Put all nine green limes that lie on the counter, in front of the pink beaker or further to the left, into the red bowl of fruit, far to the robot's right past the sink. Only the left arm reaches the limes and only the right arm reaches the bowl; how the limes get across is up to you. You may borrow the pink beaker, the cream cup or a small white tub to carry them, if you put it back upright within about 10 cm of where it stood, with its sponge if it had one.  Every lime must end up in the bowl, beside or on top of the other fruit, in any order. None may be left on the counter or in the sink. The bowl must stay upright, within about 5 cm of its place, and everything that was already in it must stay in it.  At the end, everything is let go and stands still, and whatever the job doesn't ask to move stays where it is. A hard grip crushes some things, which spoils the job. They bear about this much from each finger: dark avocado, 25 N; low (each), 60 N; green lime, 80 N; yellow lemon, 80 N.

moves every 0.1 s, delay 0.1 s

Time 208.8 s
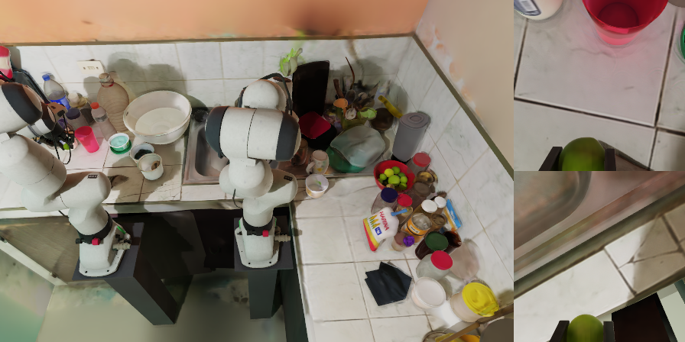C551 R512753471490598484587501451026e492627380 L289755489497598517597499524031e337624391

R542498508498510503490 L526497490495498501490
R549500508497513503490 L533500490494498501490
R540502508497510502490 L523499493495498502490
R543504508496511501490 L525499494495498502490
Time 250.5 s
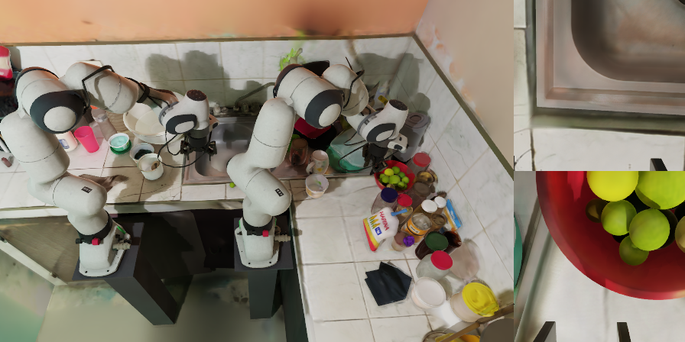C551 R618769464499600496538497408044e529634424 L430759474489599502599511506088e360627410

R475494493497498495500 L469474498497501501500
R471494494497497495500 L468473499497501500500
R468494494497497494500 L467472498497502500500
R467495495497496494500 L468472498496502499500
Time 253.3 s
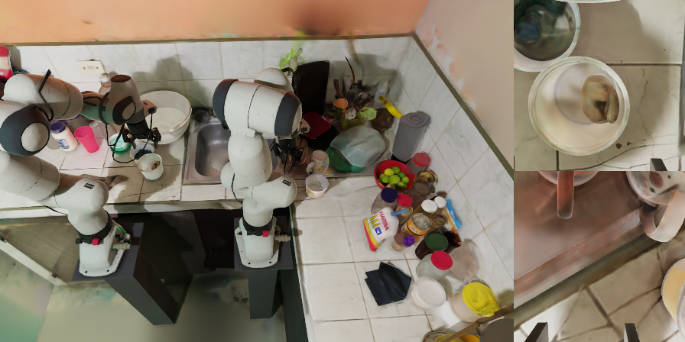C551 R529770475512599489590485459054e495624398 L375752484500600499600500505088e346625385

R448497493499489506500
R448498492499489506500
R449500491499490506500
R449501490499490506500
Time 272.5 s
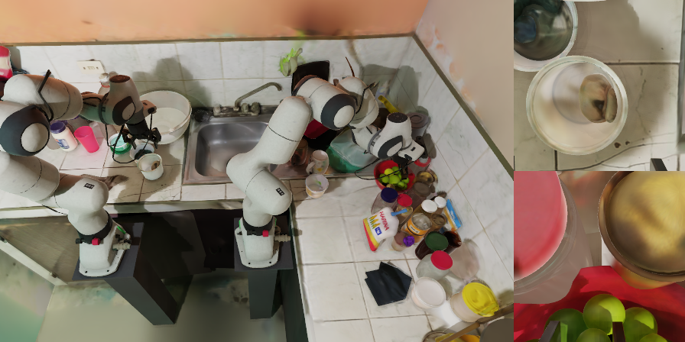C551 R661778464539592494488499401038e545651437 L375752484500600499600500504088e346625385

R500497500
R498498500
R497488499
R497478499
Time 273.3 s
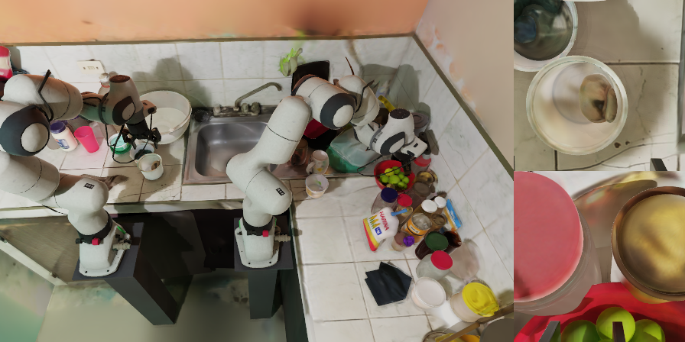C551 R662769466540591496487501401038e542648436 L375752484500600499600500504088e346625385

R448469490499500506540
R446476488499500507540
R446480487499499508540
R447481487499499508536
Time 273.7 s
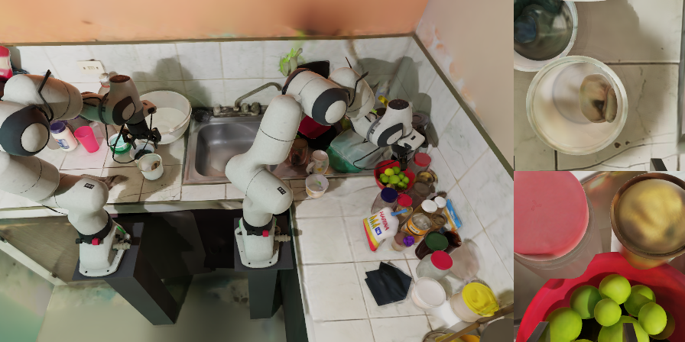C551 R652763467535593496486501401065e535641432 L375752484500600499600500504088e346625385

R458485488499499506522
R460485489499498505509
R462486490498498505500
R462487490498498505500
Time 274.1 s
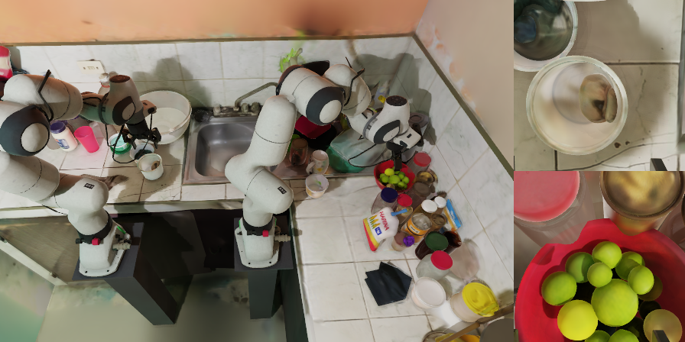C551 R645760466531595497486502401087e531637429 L375752484500600499600500504088e346625385

R468488491498498504500
R470489490498498503500
R472490489498499503500
R473490489498499503500
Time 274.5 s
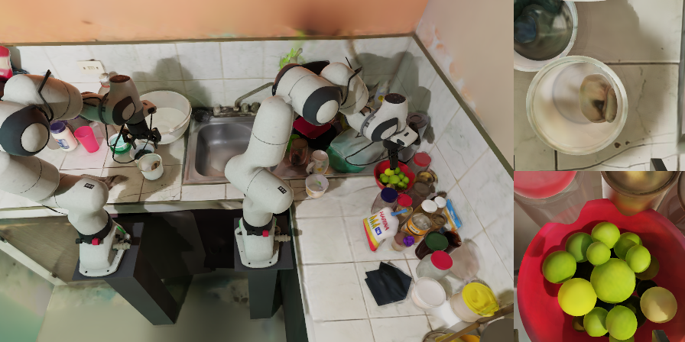C551 R641758466528596498486502401087e528635427 L375752484500600499600500504088e346625385

R473490489498499503500
R473489489498499502500
R473489490498499502500
R475490489498498502500
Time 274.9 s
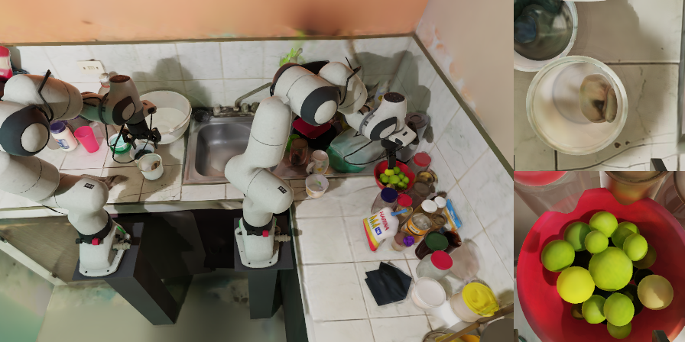C551 R638757466527596498486502401087e527634425 L375752484500600499600500504088e346625385

R478492489498498502500
R480493489498498501500
R482494489497498501500
R483494489497498501500
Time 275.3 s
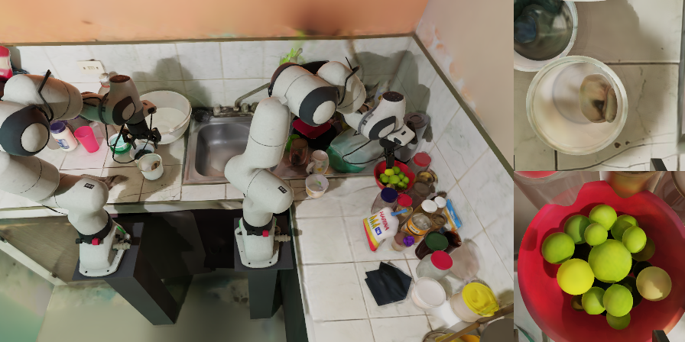C551 R636757466526596498486502401087e525633424 L375752484500600499600500504088e346625385

R484494490
R486493492
R489493494
R494495497
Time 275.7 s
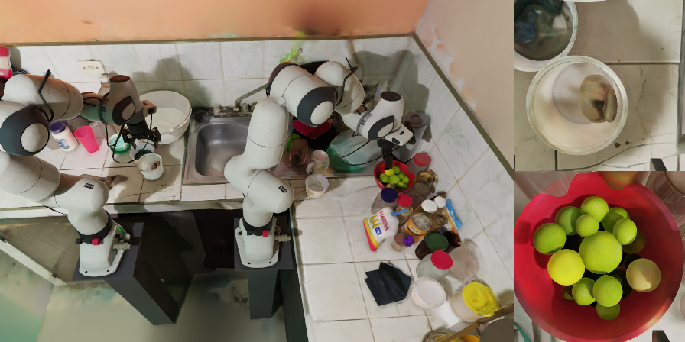C551 R633756464525597496488499401087e524632422 L375752484500600499600500504088e346625385

R498498499
hold
R503502501
R504502501
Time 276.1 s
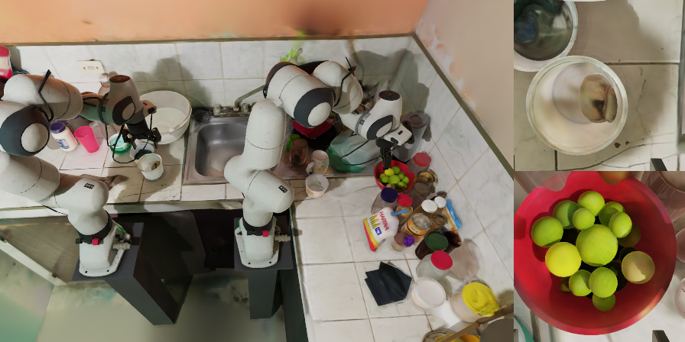C551 R631755463525597496488500401087e522631421 L375752484500600499600500504088e346625385

R504502501
R504502501
R504502501
R504502501
R504502501
R504502501
R504502501
R504502501
R504501501
R503501501
R502500501
hold
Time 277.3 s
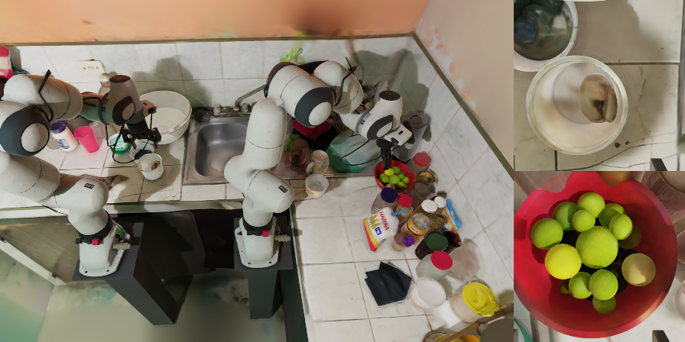C551 R632755463525597496488499401087e523631421 L375752484500600499600500504088e346625385

hold
hold
hold
hold
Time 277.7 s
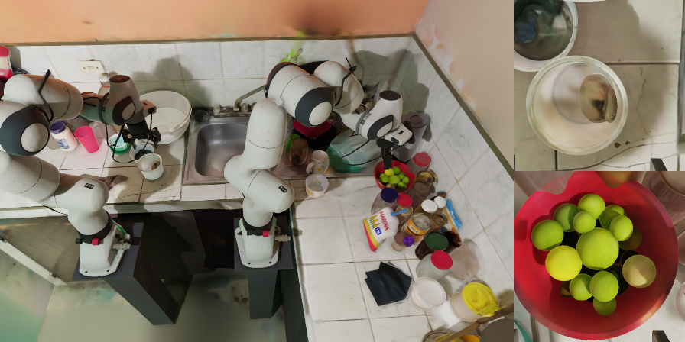C551 R632755464525597496488499401087e523631422 L375752484500600499600500504088e346625385

hold
hold
hold
hold
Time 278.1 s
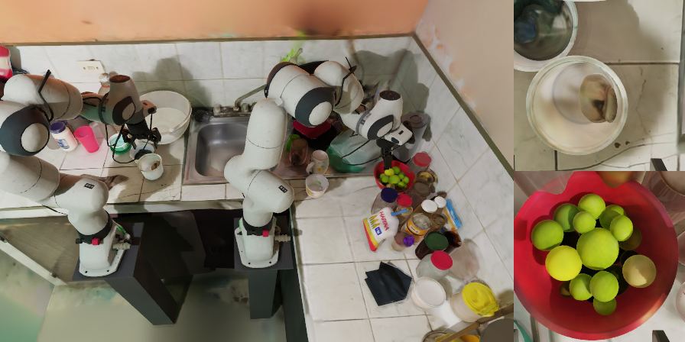C551 R632755464525597496488499401087e523631422 L375752484500600499600500504088e346625385

hold
hold
hold
hold
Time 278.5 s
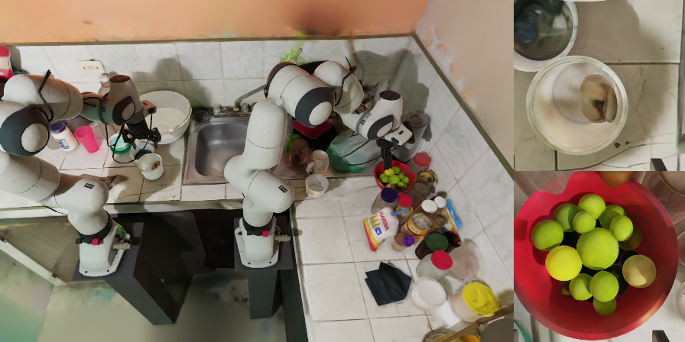C551 R632755464525597496488499401087e523631422 L375752484500600499600500504088e346625385

done
